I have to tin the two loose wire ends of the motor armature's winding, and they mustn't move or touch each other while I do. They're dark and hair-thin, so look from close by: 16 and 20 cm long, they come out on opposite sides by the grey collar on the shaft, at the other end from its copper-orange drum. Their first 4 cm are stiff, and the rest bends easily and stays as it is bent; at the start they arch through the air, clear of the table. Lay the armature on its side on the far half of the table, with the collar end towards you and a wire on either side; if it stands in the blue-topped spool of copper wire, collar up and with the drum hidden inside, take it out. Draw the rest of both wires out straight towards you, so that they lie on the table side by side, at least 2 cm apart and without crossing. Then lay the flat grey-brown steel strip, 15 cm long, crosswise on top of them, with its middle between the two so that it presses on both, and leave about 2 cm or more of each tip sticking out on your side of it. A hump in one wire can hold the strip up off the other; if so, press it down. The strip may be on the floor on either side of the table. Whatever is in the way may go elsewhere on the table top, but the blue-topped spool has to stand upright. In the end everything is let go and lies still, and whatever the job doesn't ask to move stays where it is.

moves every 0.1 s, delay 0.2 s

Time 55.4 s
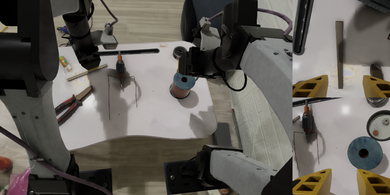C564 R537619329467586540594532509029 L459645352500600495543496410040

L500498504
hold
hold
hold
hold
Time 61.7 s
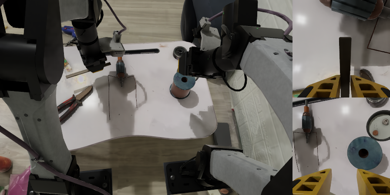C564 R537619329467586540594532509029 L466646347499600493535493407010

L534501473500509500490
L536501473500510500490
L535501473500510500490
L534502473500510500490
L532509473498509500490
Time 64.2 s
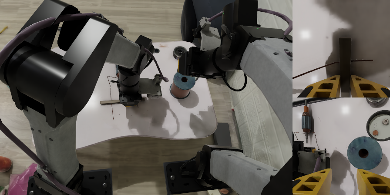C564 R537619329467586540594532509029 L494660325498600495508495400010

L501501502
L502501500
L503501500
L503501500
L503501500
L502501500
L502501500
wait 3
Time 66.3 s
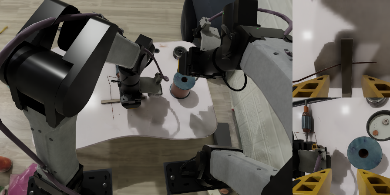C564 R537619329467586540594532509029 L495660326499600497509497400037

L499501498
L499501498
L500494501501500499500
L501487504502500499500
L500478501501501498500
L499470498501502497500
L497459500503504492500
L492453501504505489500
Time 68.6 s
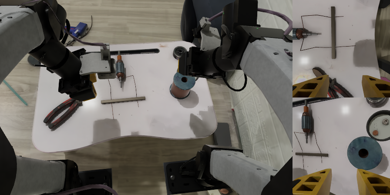C564 R537619329467586540594532509029 L472622317536593498508495400038

L500495503
L500498501
hold
hold
hold
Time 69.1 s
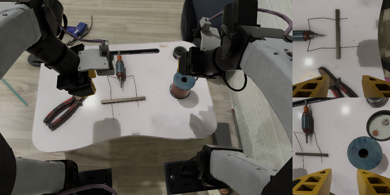C564 R537619329467586540594532509029 L472620318537593501507498400038

hold
hold
hold
hold
hold
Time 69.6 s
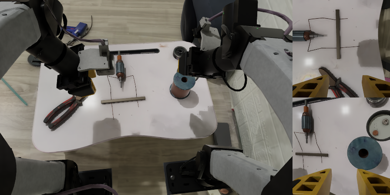C564 R537619329467586540594532509029 L472620318537593501507498400038

hold
hold
hold
hold
hold
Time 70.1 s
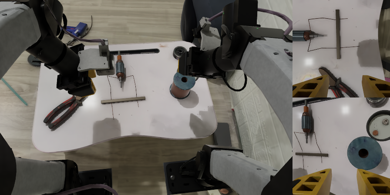C564 R537619329467586540594532509029 L472620318537593501507498400038

done
